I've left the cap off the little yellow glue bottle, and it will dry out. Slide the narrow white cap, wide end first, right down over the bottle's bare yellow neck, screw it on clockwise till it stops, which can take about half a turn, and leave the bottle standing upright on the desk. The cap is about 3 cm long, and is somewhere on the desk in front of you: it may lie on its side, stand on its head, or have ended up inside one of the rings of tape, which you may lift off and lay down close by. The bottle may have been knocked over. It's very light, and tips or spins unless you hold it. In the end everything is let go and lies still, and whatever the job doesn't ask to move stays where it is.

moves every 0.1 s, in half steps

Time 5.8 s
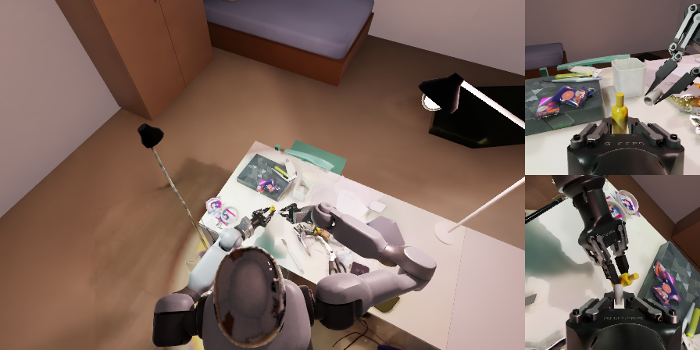C558 R515816392446573542488444582015e623745303 L508825401563538567572503431024e411796273

R491462509558450467490 L501486504503498506490
R489464510558450467490 L499492504503498508490e488494514
R491470509558452465490 L501492504503498508490e487494518
R489474510557456461490 L501494504501500508490
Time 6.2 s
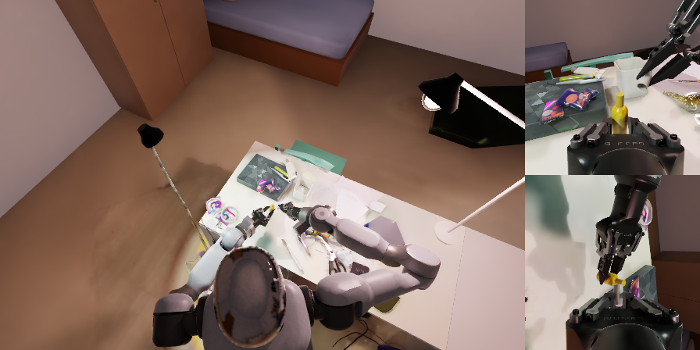C558 R514809395448566554447425541015e624741303 L507825402560541569573508432024e409795275

R489476508555456460490 L501496504501500506490
R487478508554456456490 L499496506503498508490
R492482511556460453490e496508501 L499498504501498508490
R487488508553462452490e494516501 L502496502501498506490
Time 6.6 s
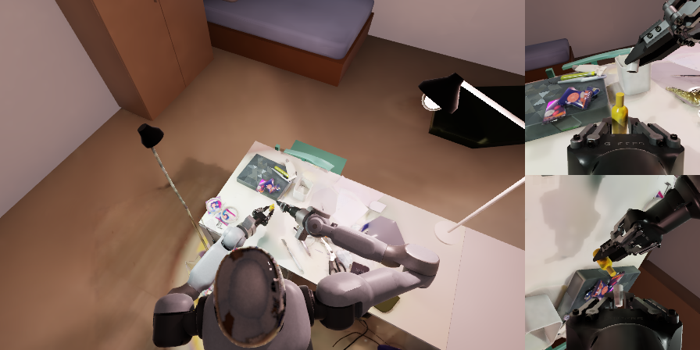C558 R512804399451558565419442490015e624741305 L506825403557543570573512433024e409795277

R486496504552462452490 L501494504503498506490
R485500506550466452490 L503498504e488494516
R487506510547470451490 L501496504501500504490e487492518
R485520508528482470490 L499496504
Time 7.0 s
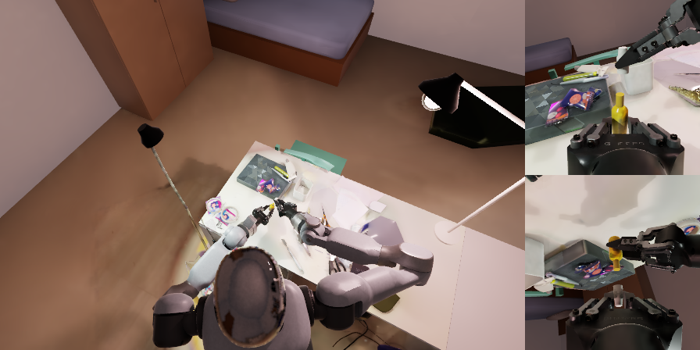C558 R509803401453550573412482456015e622743307 L506825403555545571573515433024e408794279

R491532505507494491490 L502496502
R497522505 L502494502
R500510502 L502494502
L502494500
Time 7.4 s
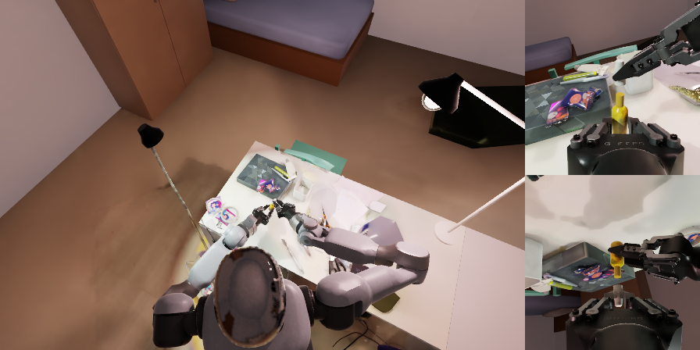C558 R508807401453550573412484454015e621745308 L506825404555545571573515433024e408794279

L502494500
hold
hold
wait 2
R500506500
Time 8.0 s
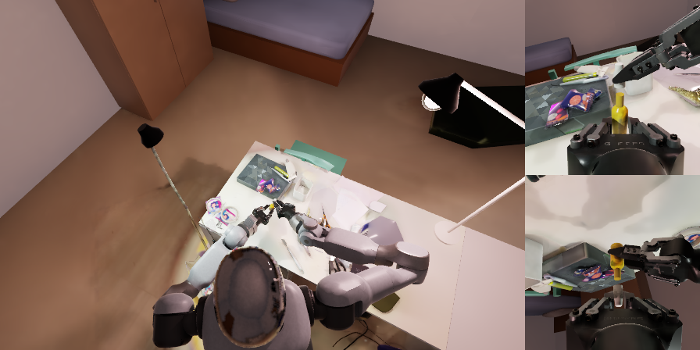C558 R508807401453550573412484454015e621745308 L507824403555545571573515433024e408794280

R500510502
R498514500
R498514500
R498512500
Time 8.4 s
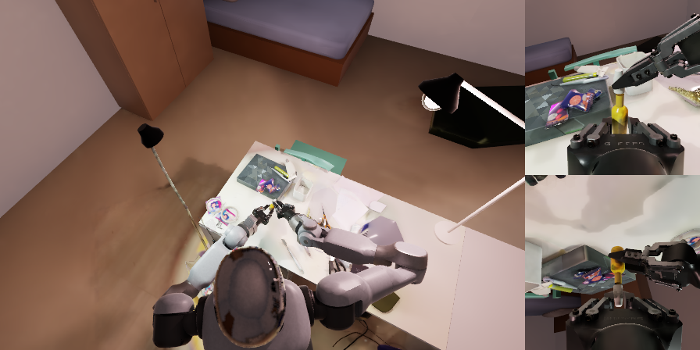C558 R508809402453550573412484454015e620746308 L507824403555545571573515433024e408794280

R498510500
R498512500
R500512500
R500512500
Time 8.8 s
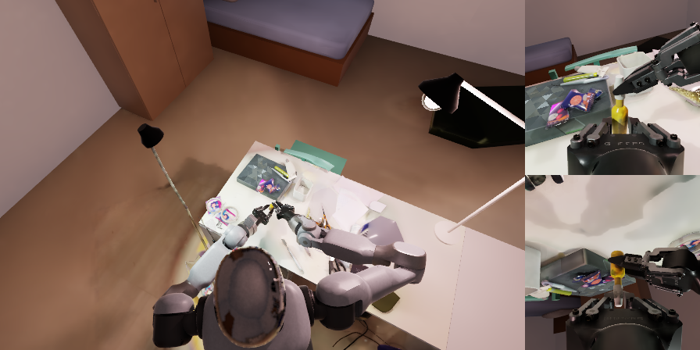C558 R507811402453550573412484454015e620747309 L506824404555545571573515434024e408794280

R498512502
R500510502
R500510502
R500510500
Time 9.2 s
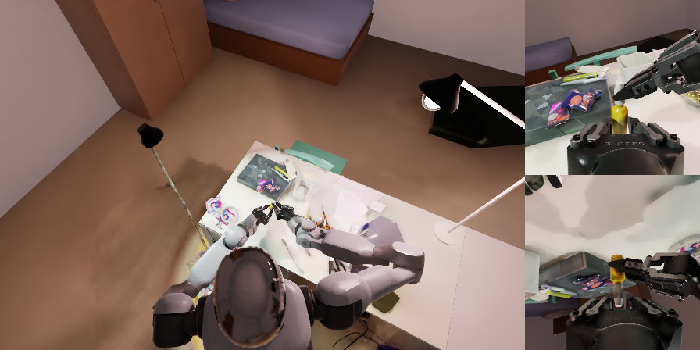C558 R507813402453550573412484454015e619748309 L506824404555545571573515434024e408794280

R500508502
hold
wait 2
R502502500500500498524
R502500500500500498524
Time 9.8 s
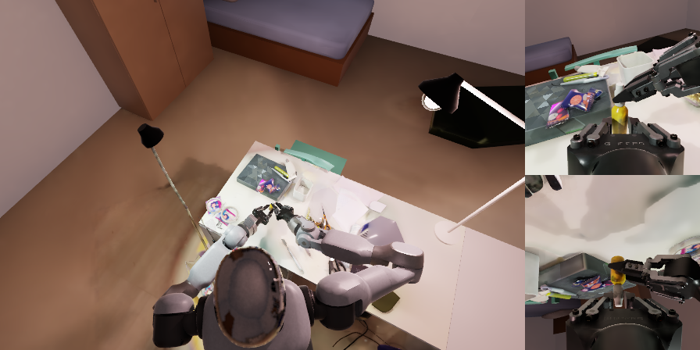C558 R507814402453550573412485454024e619748309 L507824404555545571573515433024e408794280

R502498500500496498520 L498500502507500503490
R500494498497492496507 L495498505511500508490
R504496497494482489500 L489502508521500521490
R503492495492472485500 L485498510531500530490
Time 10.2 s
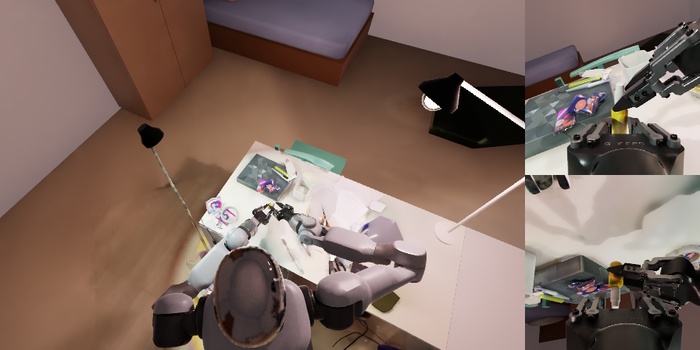C558 R506814400448555566417487446037e620745310 L505823405551541576570531436024e407793280

R507490503492468485500 L487492510533500533490
R507492507492466485500 L487492510534498535490
R505496509492468485500 L489488508532496538490
R504498512492468487500 L487494506528496538490
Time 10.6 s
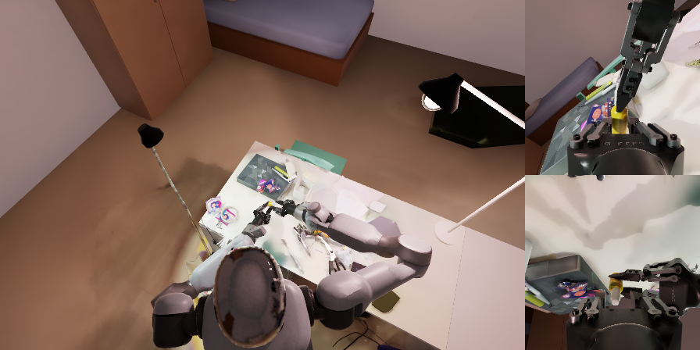C558 R506814400440565547432490427037e621739312 L503820407539533586559562449024e405792282

R501498510495476493500 L491496505518498528490
R504498512497486494500 L490500503511498519490
R500502502497494496500 L490500503505498509490
L494504503e503504493
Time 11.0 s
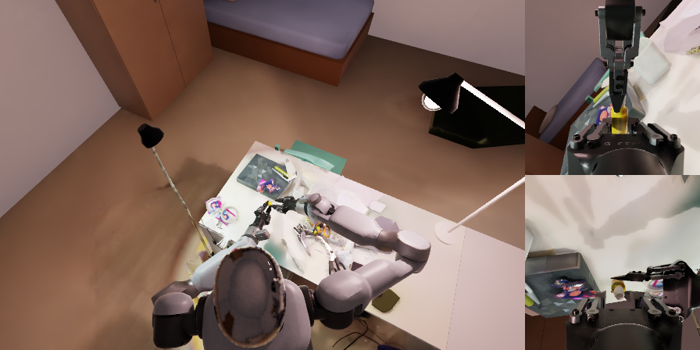C558 R507814401438568540439491421037e620738315 L503819407536531588552572454024e405792284

L492502503e505504493
L494504503
L496502503
L496500503
L496500503
L496500503
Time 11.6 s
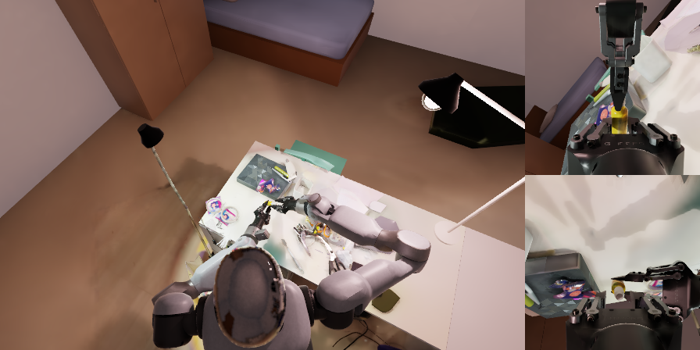C558 R506814401439568540439491422037e620738315 L502820407535531588552572454024e406792283

hold
hold
hold
R500500500500500500463
R498502500500500500463
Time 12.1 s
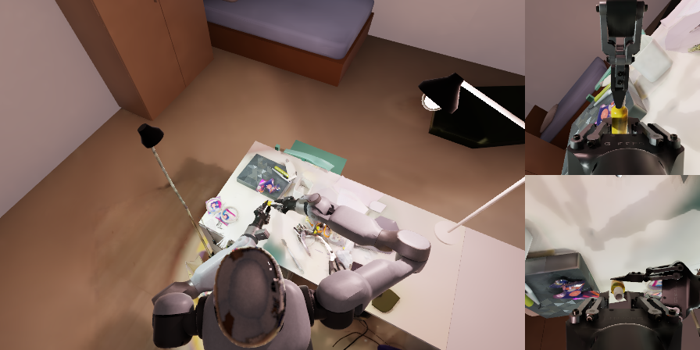C558 R506814401438568540439491422021e620738315 L502820407535531588552572454024e406792283

R498502500500500500473
R500502502500500500486
R500500500500500500486
R500500500500500500486
R495508505
R493510505
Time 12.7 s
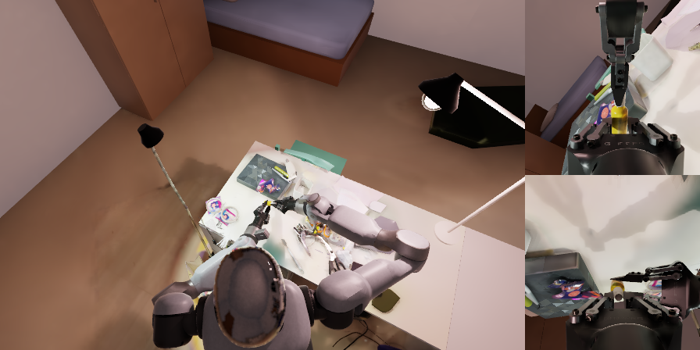C558 R505814401438568540439490421015e620739316 L501820408534532588552572454024e406792283

R493508505
R497508505 L506496497
R499506504491512505490 L508496497
R500504502482522513490 L510494497
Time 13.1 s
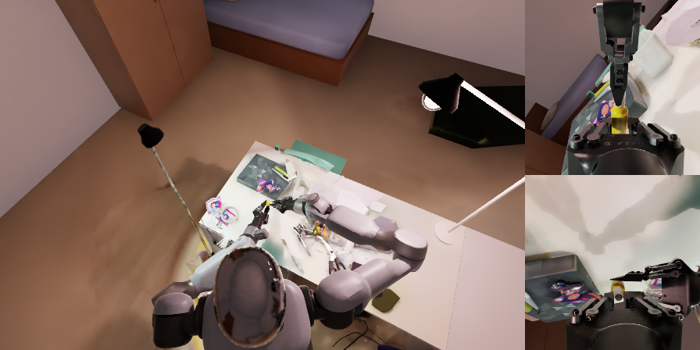C558 R505815402438568540435484426015e619740316 L500821408534532589552572454024e405792283

R502500502469536521490 L512492496
R502500502457548527490 L512492496
R502500502456550529490 L512492496
R500500502456550531490 L510494497
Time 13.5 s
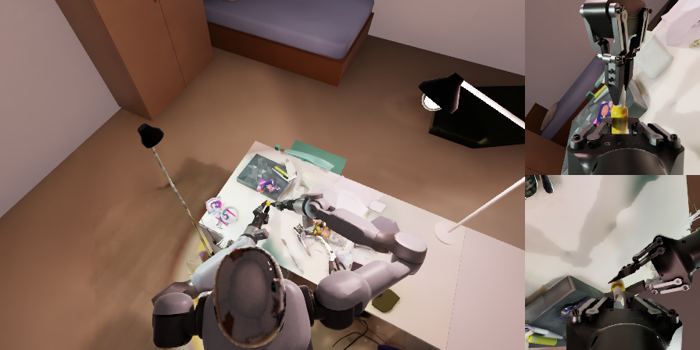C558 R505815402438568540422452460015e619743315 L500821408534532589552572454024e405792283

R500502502454550531490 L508494497
R500502502454550529490 L508496497
R500500502456550529490 L508496497
R500500502456550529490 L506496497
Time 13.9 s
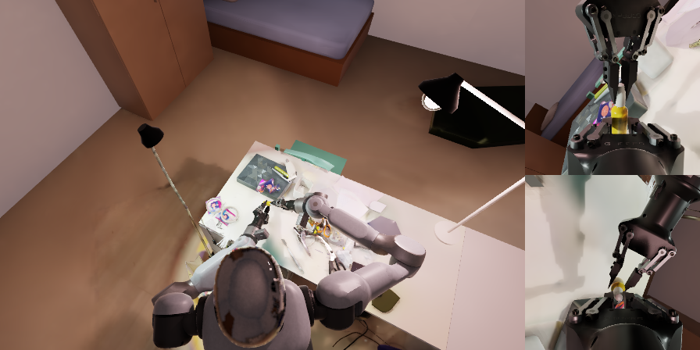C558 R505815402438568539430430510015e618746313 L500821408534532589552572454024e405792283

R500500502454550529490 L508496497
R500500502454552529490 L506496497
R500502502454552531490 L506498499
R500502502456550531490e491532483 L504498499
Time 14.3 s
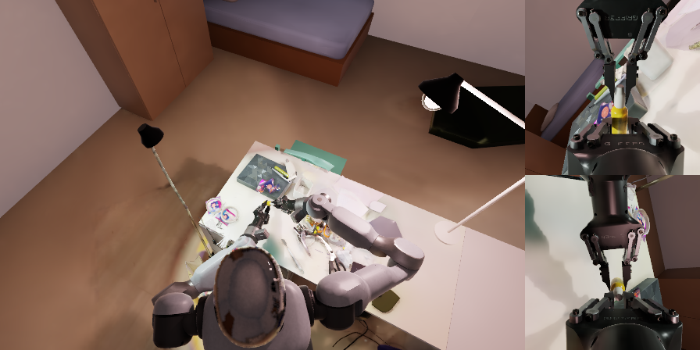C558 R505815402438567539459429557015e617750311 L501820408534531588552572454024e406792283

R500502502456550529490e489536483
R498500502454552529490
R500500502454550531490
R500500502454550531490
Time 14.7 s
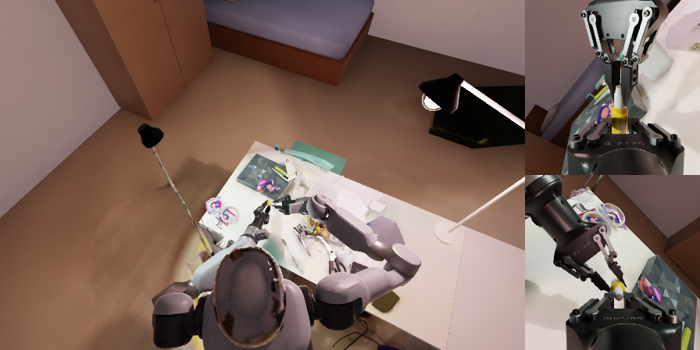C558 R506815402438567539500450586015e615756308 L501820408535531588552572454024e406792283

R500500502454552531490
R500500502456552529490
R500500502456550529490
R500498502456550531490
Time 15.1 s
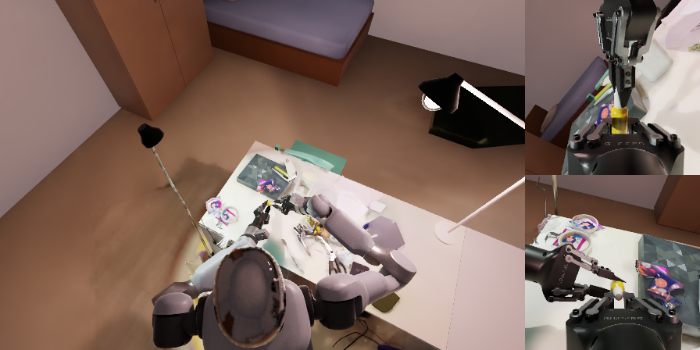C558 R506815402438568540542485590015e613761305 L501820408535531588552572454024e406792283

R500498502454552531490
R500498502454552531490
R500500500500500500490
R500500500500500500490
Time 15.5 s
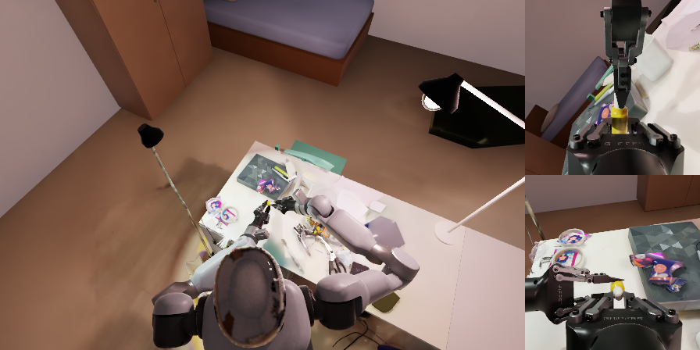C558 R506815402437567540558506581015e615759306 L501820408535531588552572454024e406792283

R500498498489512508490
R500498500495506505490
hold
Re493514493
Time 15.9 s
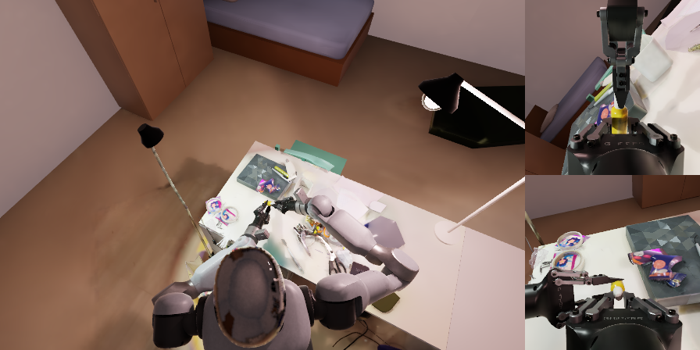C558 R506815401437567540562512577015e614759305 L502820408535531588552572454024e406792283

Re493514493
hold
hold
hold
R498498500500500500526
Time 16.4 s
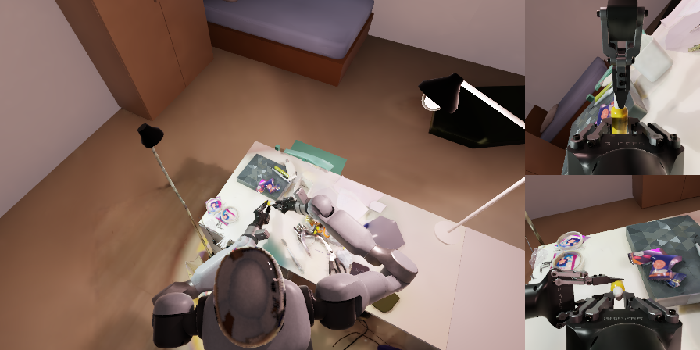C558 R506815401437567540562512577016e614760305 L502820408535531588552572454024e406792283

R498498500500500500526
R513484492500500500522
R528472482500500500507e538444494 L496500501
R547454473e554420484 L500500498494500485490e509508476
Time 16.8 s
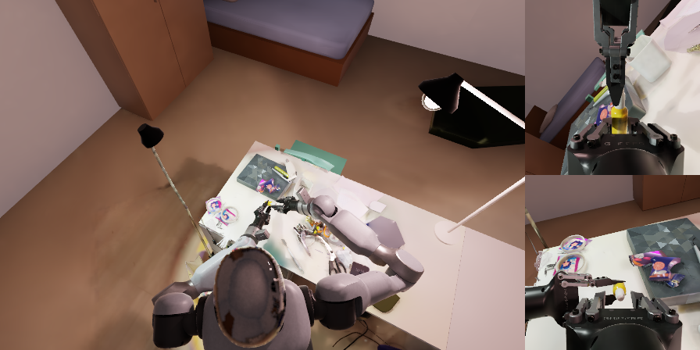C558 R509811399436566540562513577039e618755303 L502820407536531588553571453024e406792282

R560444467 L505500493486502472490e509510466
R548448471 L508498487475504455490
R535458477 L515494482467506444490
R523470480e524446486 L513500482461504443490
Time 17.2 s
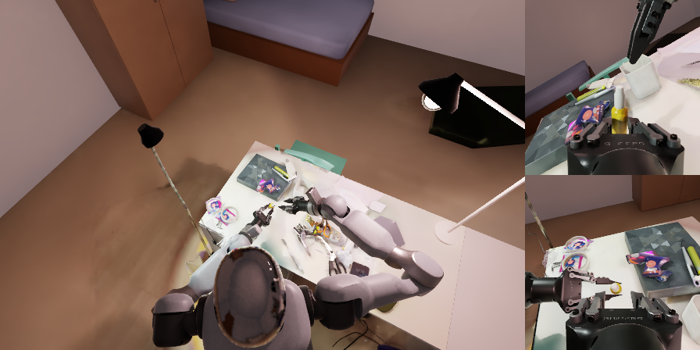C558 R517801394436566540562513577039e625743298 L506821403551534579570538439024e407794275

R522472487e521446491 L512508482460504445490
R521474489 L510532486465504455490
R517472491 L506562487468502464490
R511476492 L501570492479500483490
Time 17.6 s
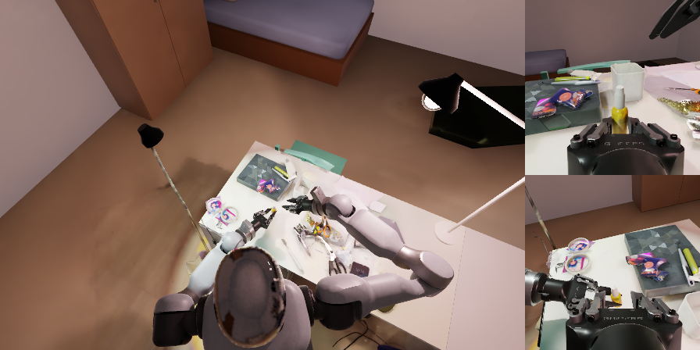C558 R520796392437566540562513577039e628736296 L509826400564533569573501432024e410796272

R510482497 L495560497493500497490
R505488495e506474501 L496538501
R506490497e506472501 L498530498
R508492499 L500516500
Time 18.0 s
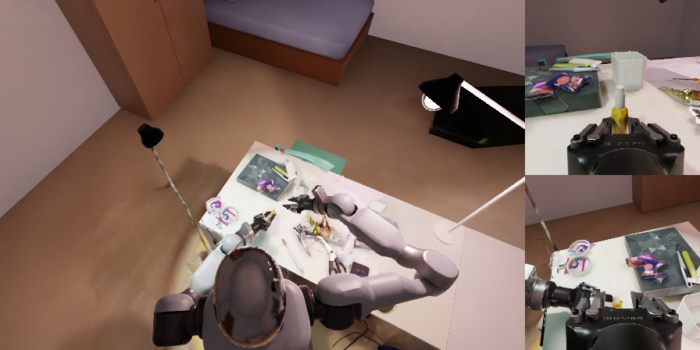C558 R521793392437566540562512578039e629732296 L509834400564534569573498432024e411796272

R506494497 L500510500
R504498497 L500506500
Le491496505
R504502499 Le491496505
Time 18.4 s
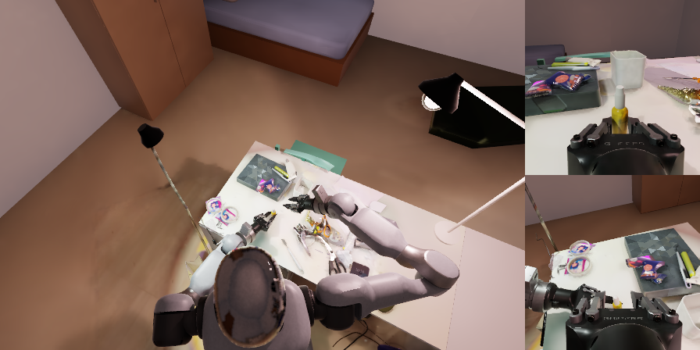C558 R521792391437566540562512578039e630731296 L510835399564534569573498432024e411796272

R504502499 L496504501
R504502499 L496504501
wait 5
L500502498498498500532
L500502498498500500532
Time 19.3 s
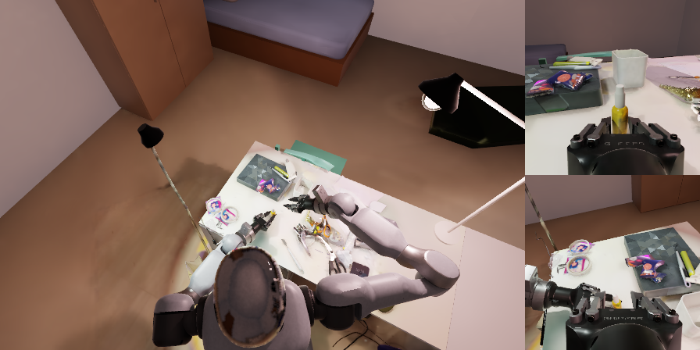C558 R522792391437566540562512577039e630731296 L509835400564535569574498432036e410796272

L495496491500500500528
L490488485502500500510
L478470471
L466454463
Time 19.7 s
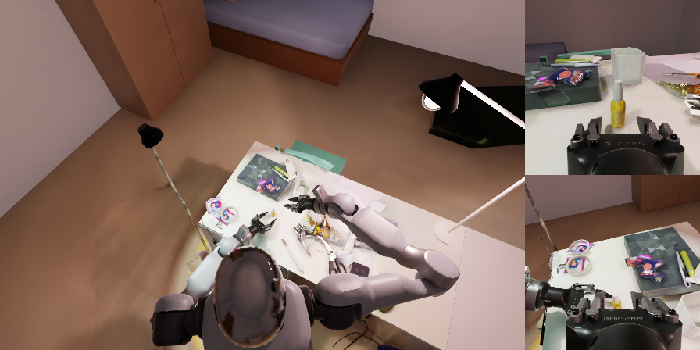C558 R522792391437566540562512577039e630731296 L505834395564536568574498432054e406794268

L466438463
L473430466
L485438478
L492456487
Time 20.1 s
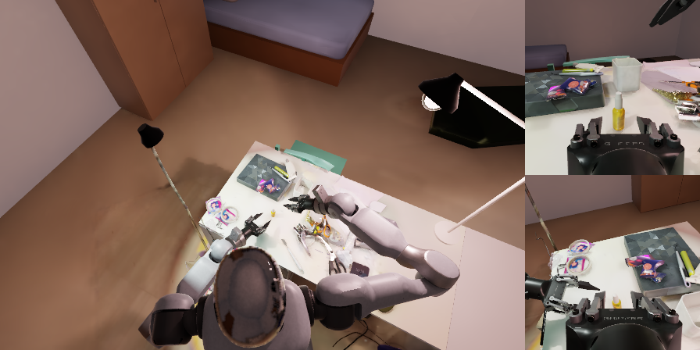C558 R522792391437566540562512577039e630731296 L499824389564535569574499432054e400792262

L499476494
L500488498
L502492500
L502494500
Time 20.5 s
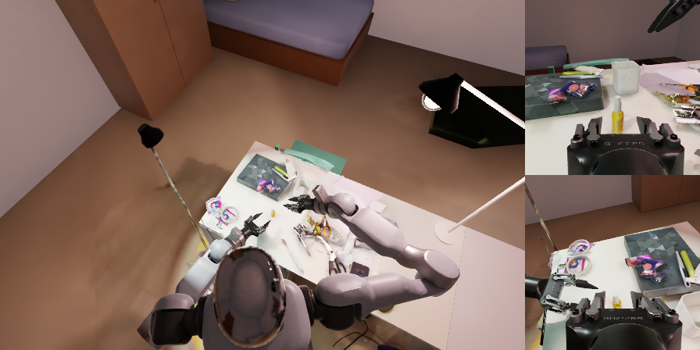C558 R522792391437566540562512577039e630731296 L499822389564535569574499432054e399791262

L502496500
hold
hold
hold
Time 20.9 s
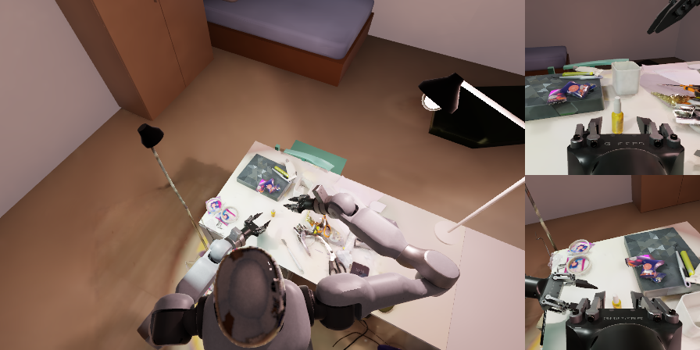C558 R522792391437566540562512577039e630731296 L499822389564535569574499432054e399791262

hold
hold
hold
hold
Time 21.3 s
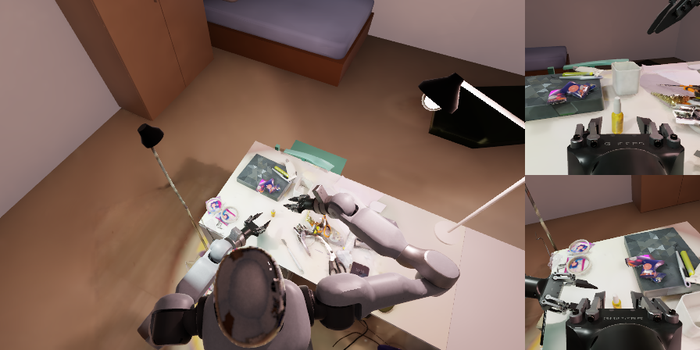C558 R522792391437566540562512577039e630731296 L499822389564535569574499432054e399792262

hold
hold
hold
hold
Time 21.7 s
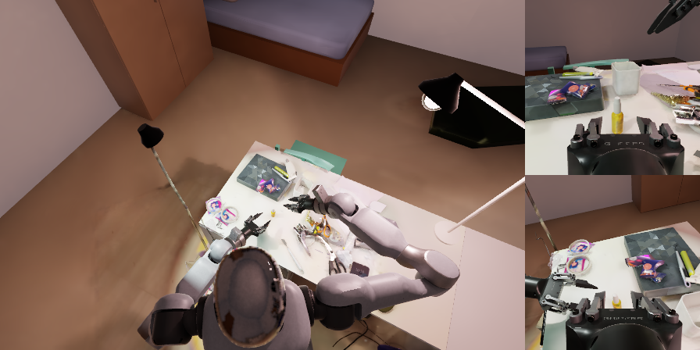C558 R522792391437566540562512577039e630731296 L499822389564535569574499432054e399792262

done
